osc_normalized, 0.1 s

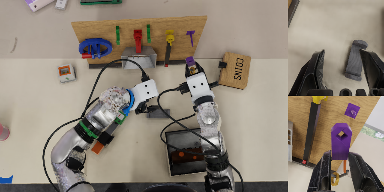R 405 -104 158, 96 20 -17, 24 -92 29, 22. L 330 0 76, 21 -70 -69, -96 -28 -1, 46. Camera 72 33 959, 29 0 -96, 0 -100 0

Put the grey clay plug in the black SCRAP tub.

[0.034, -0.002, 0.046, 0.141, 0.042, -0.076, 1.00, -0.043, 0.007, -0.046, 0.085, 0.018, -0.095, -0.16]
